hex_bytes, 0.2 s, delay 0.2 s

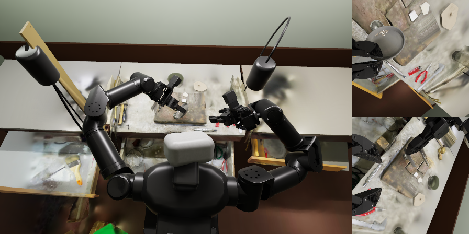R 198 912 538, -36 76 55, 84 -1 55, 58. L 37 994 604, 57 82 3, 61 -40 -68, 4. Camera 1151, -1 87 50, 100 1 0

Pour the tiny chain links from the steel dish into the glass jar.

8008008008008008005AF800800800800800800FFF
